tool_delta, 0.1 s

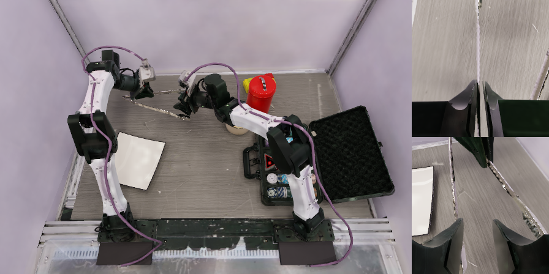R -125 779 605, -91 23 35, 35 -7 94, 35. L -237 797 664, 76 59 27, 19 19 -96, 6. Camera 971, -2 87 50, 100 3 0

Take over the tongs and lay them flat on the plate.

R502480516509502496499 L500500500500500500494
